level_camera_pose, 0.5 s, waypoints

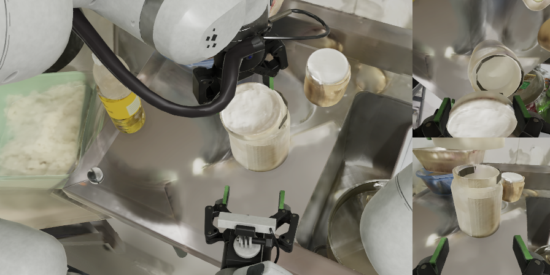R -3 797 353, 14 21 97, 99 -1 -14, 91. L -14 681 469, 0 100 0, 92 0 40, 89. Camera 891, -9 86 50, 99 11 0
R499699338514521597599499486091 L496670367500600500592500540089

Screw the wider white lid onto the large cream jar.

R499700344514521597599499486091 L503673375500600500589500545070
